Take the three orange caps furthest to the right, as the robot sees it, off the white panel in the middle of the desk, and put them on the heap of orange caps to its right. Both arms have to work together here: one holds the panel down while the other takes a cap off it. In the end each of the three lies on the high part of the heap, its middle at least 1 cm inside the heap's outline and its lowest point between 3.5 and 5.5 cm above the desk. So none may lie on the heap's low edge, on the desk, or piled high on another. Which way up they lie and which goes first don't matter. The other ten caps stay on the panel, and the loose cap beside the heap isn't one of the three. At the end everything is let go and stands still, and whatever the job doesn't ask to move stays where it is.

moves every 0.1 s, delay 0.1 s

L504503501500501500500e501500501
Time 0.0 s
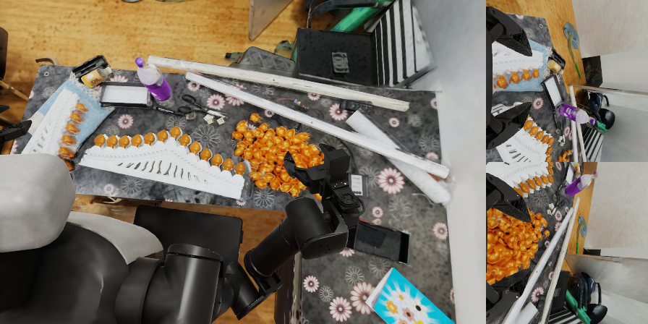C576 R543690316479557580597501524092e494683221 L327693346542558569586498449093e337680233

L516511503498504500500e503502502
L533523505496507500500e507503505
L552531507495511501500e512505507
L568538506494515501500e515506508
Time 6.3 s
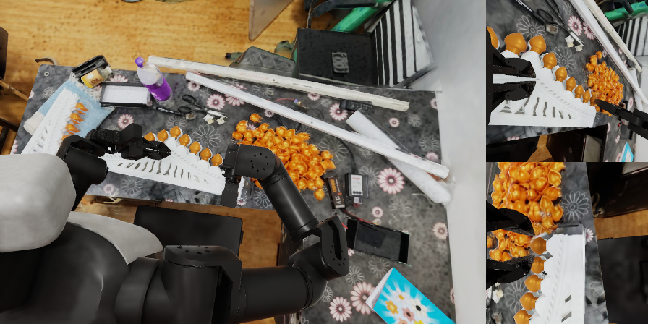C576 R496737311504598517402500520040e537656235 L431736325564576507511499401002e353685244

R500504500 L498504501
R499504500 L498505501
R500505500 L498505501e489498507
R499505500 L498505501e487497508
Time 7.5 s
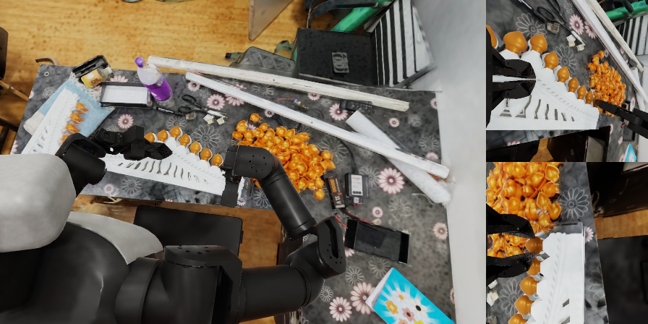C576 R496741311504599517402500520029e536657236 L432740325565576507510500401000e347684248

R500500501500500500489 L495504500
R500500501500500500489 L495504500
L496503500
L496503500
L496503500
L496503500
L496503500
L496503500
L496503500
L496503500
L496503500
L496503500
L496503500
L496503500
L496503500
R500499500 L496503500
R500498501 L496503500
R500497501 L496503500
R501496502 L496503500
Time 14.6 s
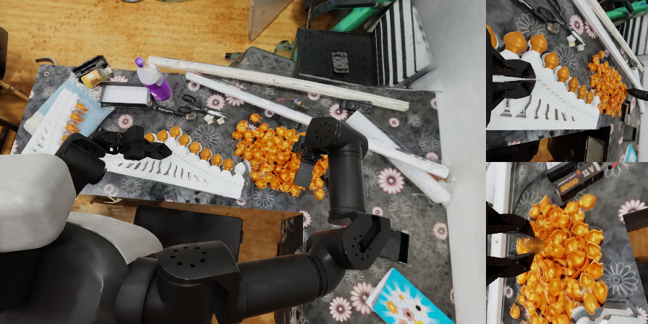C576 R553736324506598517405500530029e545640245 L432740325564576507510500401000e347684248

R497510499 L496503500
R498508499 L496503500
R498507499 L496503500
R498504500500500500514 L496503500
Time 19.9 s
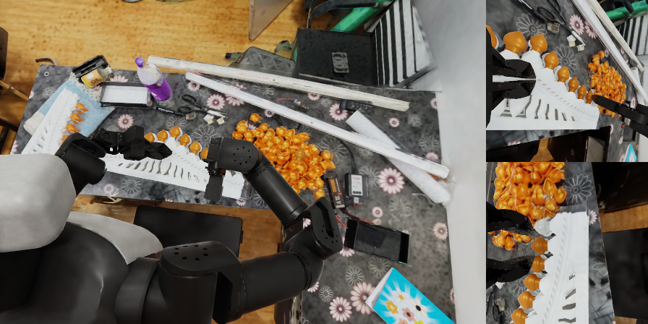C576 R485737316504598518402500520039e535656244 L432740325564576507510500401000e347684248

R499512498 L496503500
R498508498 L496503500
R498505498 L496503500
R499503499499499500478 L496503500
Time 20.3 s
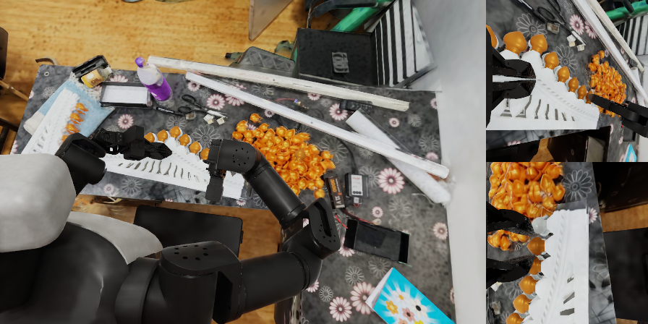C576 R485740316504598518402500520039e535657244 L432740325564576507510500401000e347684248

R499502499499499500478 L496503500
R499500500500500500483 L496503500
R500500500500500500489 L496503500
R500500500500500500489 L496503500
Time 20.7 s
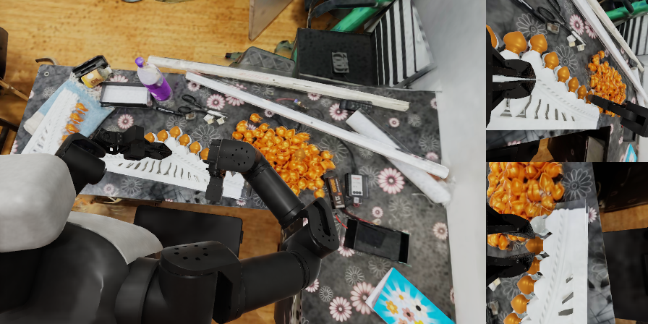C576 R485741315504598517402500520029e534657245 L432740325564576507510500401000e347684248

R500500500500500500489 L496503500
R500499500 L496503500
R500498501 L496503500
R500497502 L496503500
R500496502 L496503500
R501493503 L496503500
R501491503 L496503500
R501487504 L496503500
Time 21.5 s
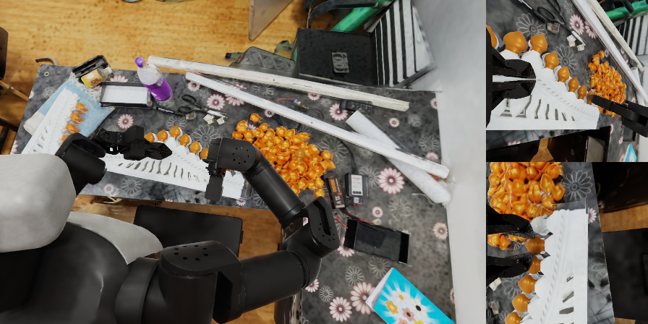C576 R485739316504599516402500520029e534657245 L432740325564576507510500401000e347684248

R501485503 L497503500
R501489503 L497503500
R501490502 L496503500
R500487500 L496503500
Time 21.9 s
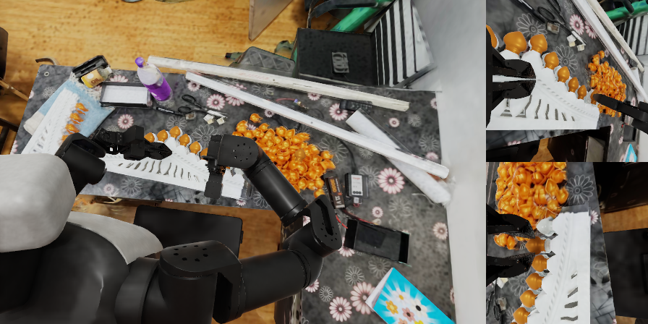C576 R485735316504599517402500520029e535656246 L432740325564576507510500401000e347684248

R500488501 L497503500
R501494501 L497503500
R501498501 L496503500
L496503500
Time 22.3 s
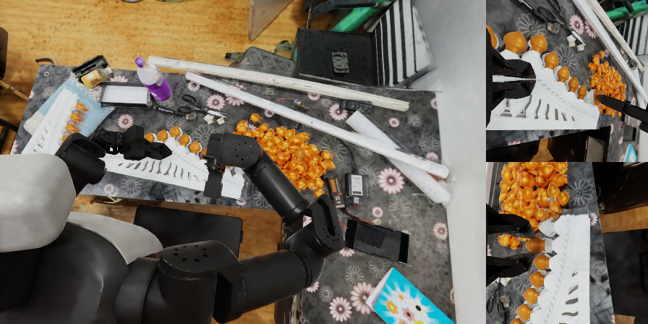C576 R485732316504599517402500520029e536655246 L432740325564576507510500401000e347684248

L497503500
L497503500
L496503500
L496503500
L497503500
L497503500
L496503500
L496503500
L497503500
L497503500
R507502503e502498500 L496503500
R527506512501501499490e506492500 L496503500
R555509522502502498490e511484499 L497503500
R579509525502503498490e515478498 L497503500
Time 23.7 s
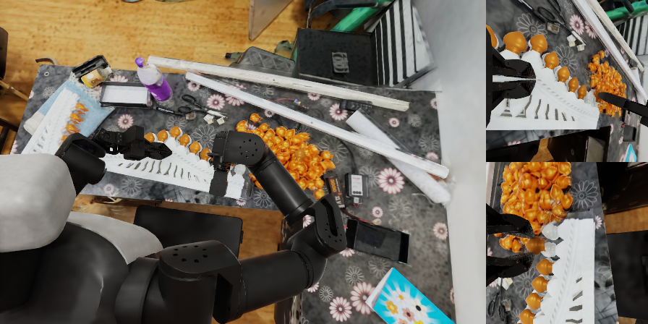C576 R491733320504598518402500519029e538652246 L432740325564576507510500401000e347684248

R594505520501505498490e516475497 L496503500
R599499511500507498490e516474496 L496503500
R590493501499507500490e514475496 L497503500
R572490495498506501490e511480496 L497503500
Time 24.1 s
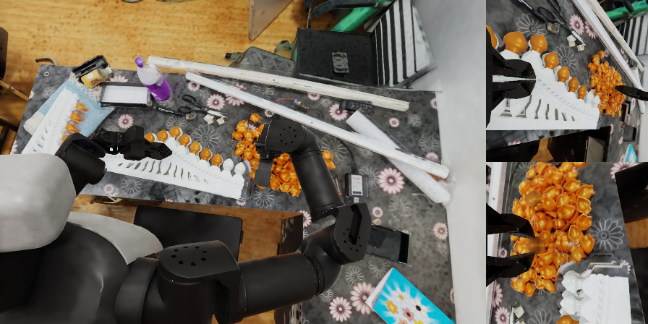C576 R526735326505598518403501524029e543644245 L432740325564576507510500401000e347684248

R545492495499505500490e506487498 L496503500
R519496498e503495499 L496503500
R504500499 L497503500
R501501499 L497503500
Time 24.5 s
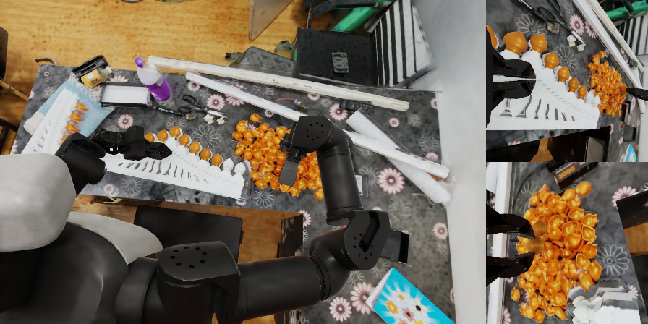C576 R541732325506598517404501529029e546639244 L432740325564576507510500401000e347684248

L496503500
L496503500
L497503500
L497503500
L496503500
L496503500
L497503500
L497503500
L496503500
L496503500
L497503500
R500505500 L497503500
R500510500 L496503500
R499510500 L496503500
R498509500 L497503500
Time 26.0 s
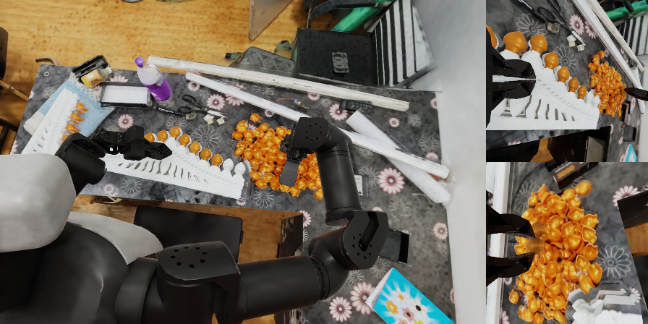C576 R542734324506598517404501530029e546639244 L432740325564576507510500401000e347684248

R498509500 L497503500
R498509500 L496503500
R498507500 L496503500
R498506500 L497503500
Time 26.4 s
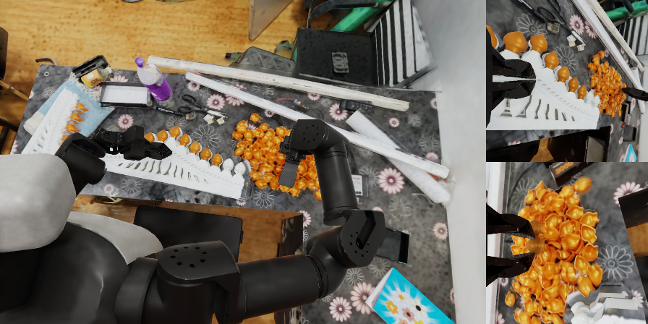C576 R542737324506598517404501530029e545641245 L432740325564576507510500401000e347684248

R498503500500500501514 L497503500
R498501500500500501512 L496503500
R499494500500500500509 L496503500
R499488501 L497503500
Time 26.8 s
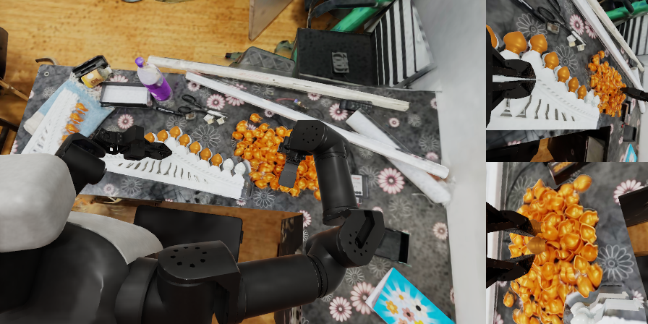C576 R542738324505598517405500530037e545641245 L432740325564576507510500401000e347684248

R500485501 L497503500
R500484502 L496503500
R500490502 L496503500
R500495502 L497503500
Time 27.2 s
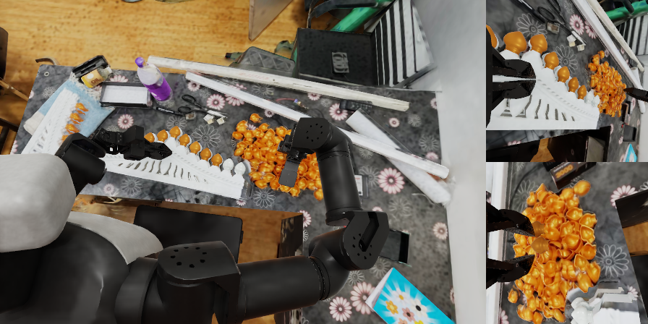C576 R542734324505599516405500530038e546639244 L432740325564576507510500401000e347684248

R499498501 L497503500
L496503500
L496503500
L497503500
L497503500
L496503500
L496503500
L497503500
L497503500
L496503500
L496503500
R493502502e498503502 L497503500
R473507507501498499500e495509505 L497503500
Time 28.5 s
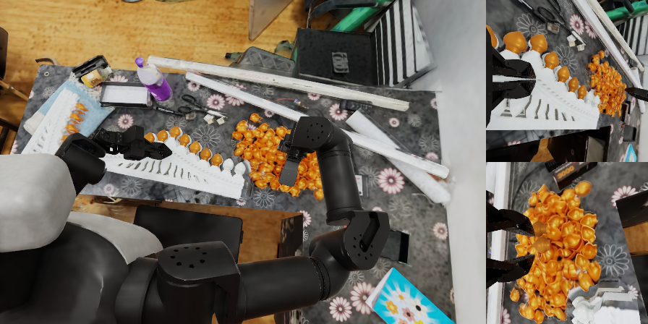C576 R541733325506598517405501530038e545640245 L432740325564576507510500401000e347684248

R444513512501495499500e489519509 L496503500
R417516509501493500500e483527511 L496503500
R400511504501494501500e480530511 L497503500
R393505493500495502500e477531511 L497503500
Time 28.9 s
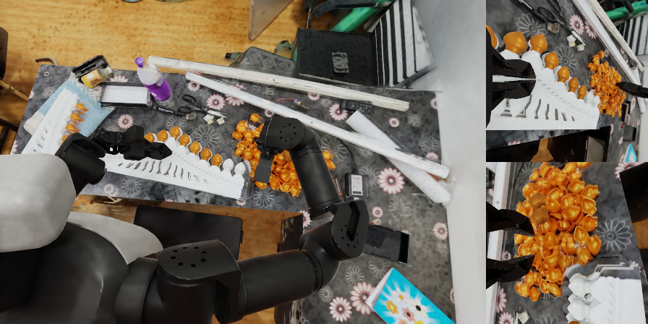C576 R519736329508598520403503526038e541646248 L432740325564576507510500401000e347684248

R395499483499495502500e476529510 L496503500
R408494476498496503500e477526508 L496503500
R429492475497496503500e481520506 L497503500
R457494482497498502500e488512504 L497503500
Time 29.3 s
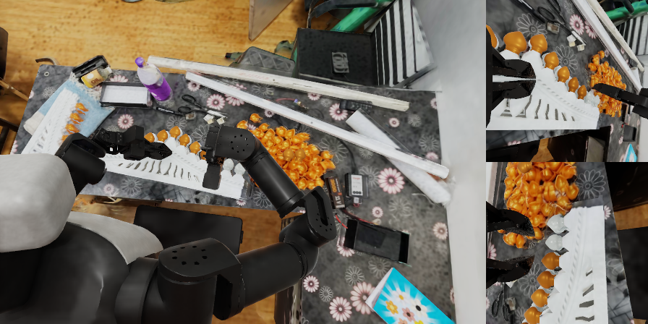C576 R482734323505598519402501521038e533657251 L432740325564576507510500401000e347684248

R481498492e494505502 L496503500
R495500498 L496503500
R498501499 L497503500
R498501499 L497503500
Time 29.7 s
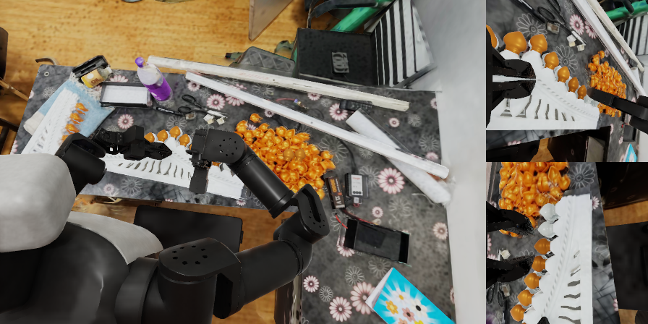C576 R474733320504599517402500520038e530659252 L432740325564576507510500401000e347684248

R498501499 L496503500
R498501499 L496503500
L497503500
L497503500
L496503500
L496503500
L497503500
L497503500
L496503500
L496503500
R500506500 L497503500
R500512500 L497503500
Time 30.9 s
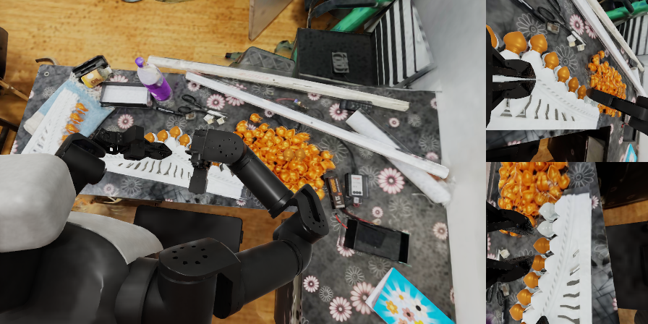C576 R474733320504598517402500520038e530660252 L432740325564576507510500401000e347684248

R501511499 L496503500
R501510499 L496503500
R500511500 L497503500
R501512498 L497503500
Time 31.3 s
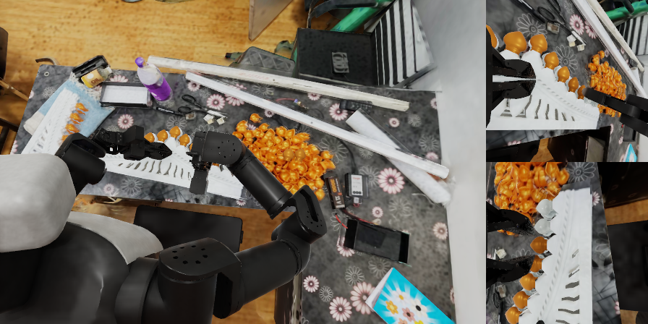C576 R474737320504598517402500520038e529660252 L432740325564576507510500401000e347684248

R501508499 L496503500
R501506499 L496503500
R501503500500500500478 L497503500
R501502500500500500478 L497503500
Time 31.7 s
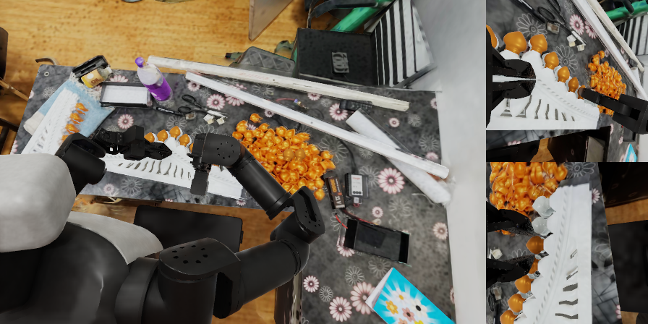C576 R473740320504598517402500520036e528661252 L432740325564576507510500401000e347684248

R501501500500500500483 L496503500
R500501500500500500489 L497503500
R500501500500500500489 L497503500
R500501500500500500489 L497503500
R500500500 L497503500
R500498501 L497503500
R500497501 L497503500
R501496502 L497503500
R501493502 L497503500
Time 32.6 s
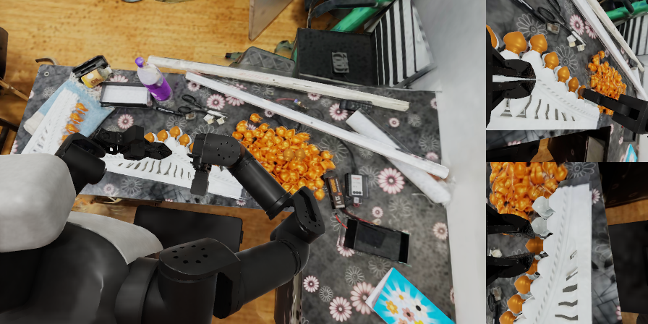C576 R474740320504598517402500520029e528661252 L432740325564576507510500401000e347684249

R501491503 L497503500
R501486504 L497503500
R501482505 L497503500
R503489504 L497503500
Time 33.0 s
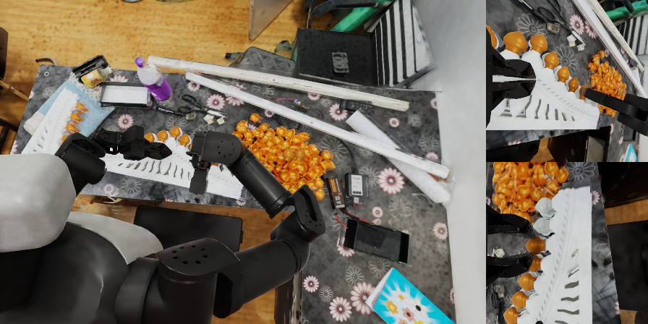C576 R473737320503599516402500520029e529661252 L432740325564576507510500401000e347684249

R503489503 L497503500
R503486501 L497503500
R503487502 L497503500
R503493502 L497503500
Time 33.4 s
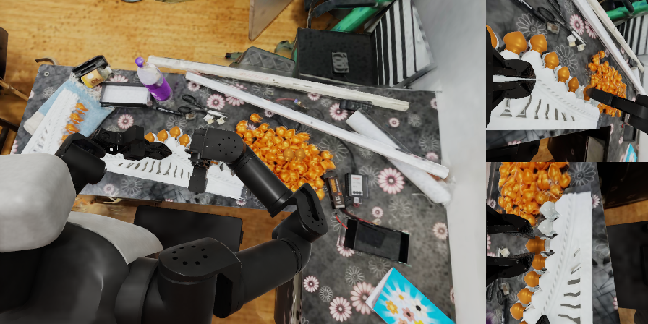C576 R473733320503599517402500520029e529659253 L432740325564576507510500401000e347684249

R503497501e504495502 L497503500
R503498501e504495503 L497503500
R502498501 L497503500
R501498501 L497503500
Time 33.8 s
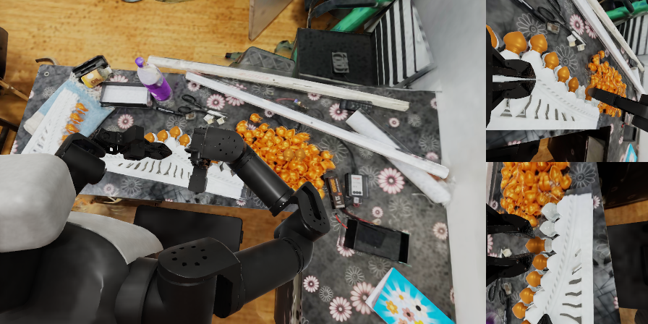C576 R474732321504598517402500520029e530658253 L432740325564576507510500401000e347684249

R501498501 L497503500
R502499501 L497503500
L497503500
L497503500
L497503500
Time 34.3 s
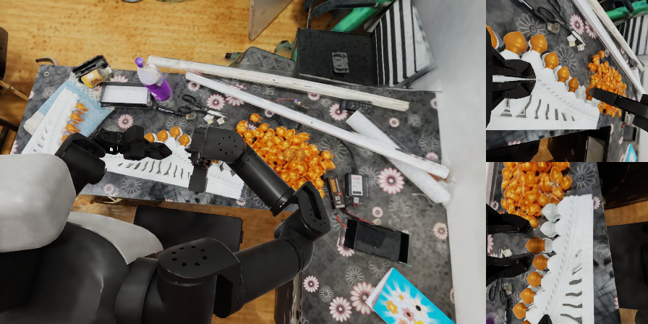C576 R474732321504598517402500520029e531658253 L432740325564576507510500401000e347684249

L497503500
L497503500
L497503500
R507502502e502498499 L497503500
R526506508501501500490e509492496 L497503500
R555509514501503499490e517484492 L497503500
R579509515501504498490e522477488 L497503500
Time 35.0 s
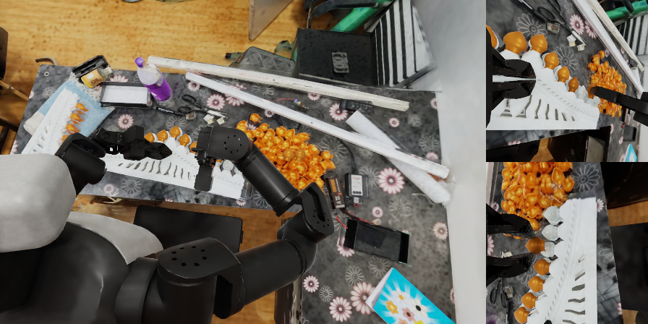C576 R480733323503598518402499520029e533655252 L432740325564576507510500401000e347684249

R592505511500505498490e524473486 L497503500
R595500504500506498490e522472485 L497503500
R589494498500506499490e520473485 L497503500
R571492493499505500490e515477488 L497503500
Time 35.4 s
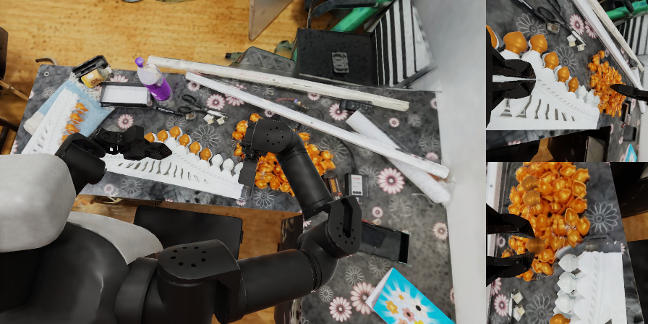C576 R515735326505598518403500525029e542646247 L432740325564576507510500401000e347684249

R545494494499504500490e508486493 L497503500
R519497498e503495498 L497503500
R504500500 L497503500
L497503500
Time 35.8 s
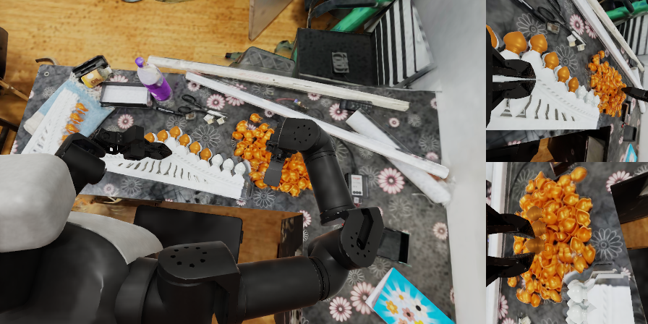C576 R530732324505598517404500529029e545640244 L432740325564576507510500401000e347684249

L497503500
L497503500
L497503500
L497503500
L497503500
L497503500
L497503500
L497503500
L497503500
L497503500
L497503500
R500502500 L497503500
R500505500 L497503500
R500506499 L497503500
R500506499 L497503500
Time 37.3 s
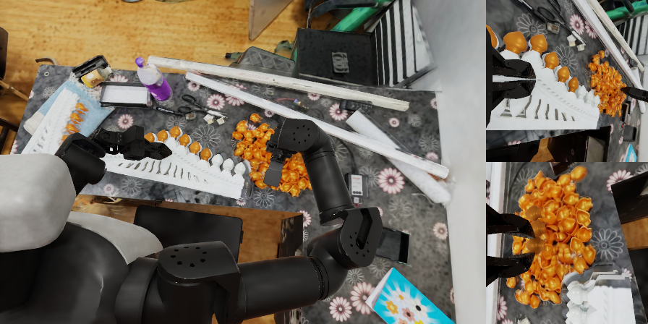C576 R530734324505598517404500529029e545641244 L432740325564576507510500401000e347684249

R500505499 L497503500
R500503500 L497503500
R500503500 L497503500
R500504500 L497503500
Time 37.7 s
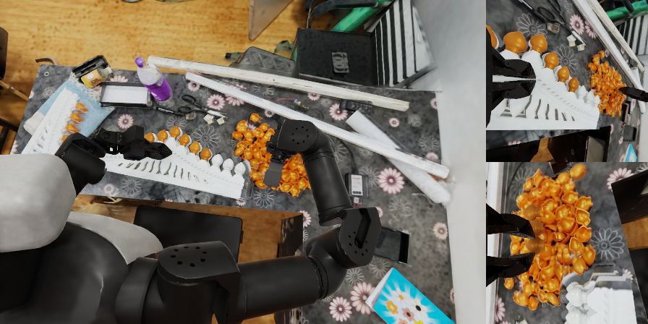C576 R530735324505598517404500529029e545641244 L432740325564576507510500401000e347684249

R500505499 L497503500
R500505499 L497503500
R499505499 L497503500
R499505500 L497503500
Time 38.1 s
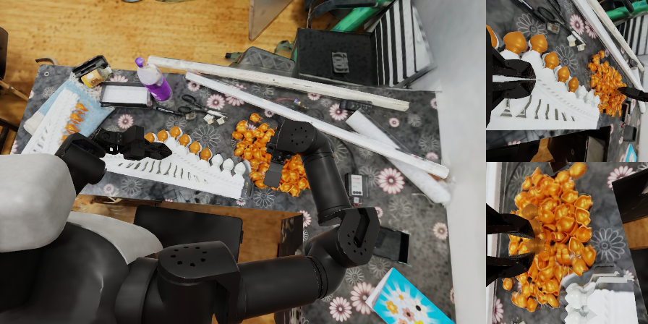C576 R530737324505598517404500529029e544642244 L432740325564576507510500401000e347684249

R500505499 L497503500
R500505499 L497503500
R500504499 L497503500
R500501500500500500514 L497503500
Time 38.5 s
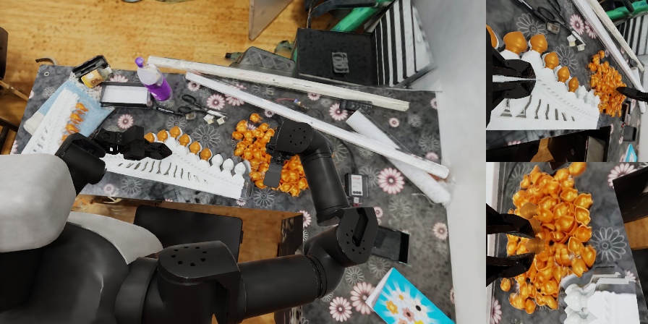C576 R530738324505598517404500529029e544642244 L432740325564576507510500401000e347684249

R500499500500500500511 L497503500
R500499500500500500509 L497503500
L497503500
L497503500
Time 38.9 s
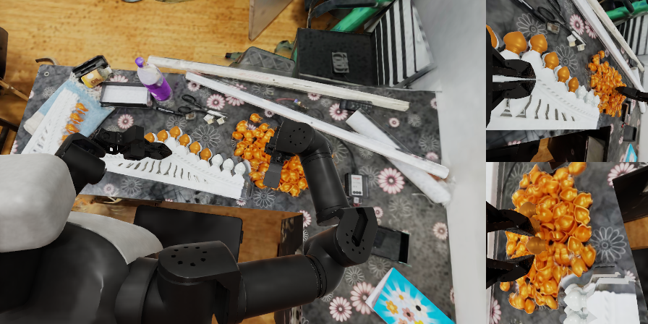C576 R530739324505598517404500529038e544642244 L432740325564576507510500401000e347684249

L497503500
L497503500
L497503500
L497503500
L497503500
L497503500
L497503500
L497503500
L497503500
L497503500
R500494500 L497497500
R500488500 L497491500
R501491501 L499492500
R501490501500500500540 L503487501501501499540
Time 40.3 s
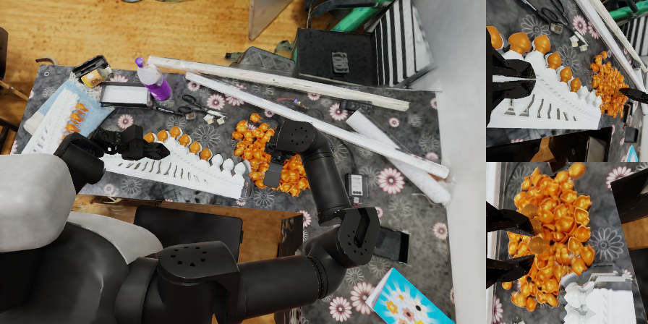C576 R530736324505598517404500529038e545641244 L430739325563578506511499401000e346684249

R500487500500500500540 L503483501501501499540
R500484502501500500540 L503479503501501499540
R500486502500500500528 L504480503501501499540e494498509
R500486502500500500516 L504480503502500499540e493497509
